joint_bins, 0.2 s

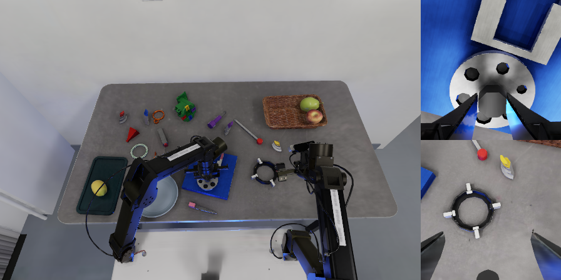R joints -7 54 61 -61 -9 -14, 247 -306 216, 56 9 -83, 17 -99 0, 84. L joints -47 122 99 -65 -1 -52, 280 0 55, -1 -1 -100, 9 -100 1, 27. Camera -121 -34 986, 53 2 -85, -1 -100 -3

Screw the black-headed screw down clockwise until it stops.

128 128 128 128 128 128 255 128 129 128 128 129 209 0
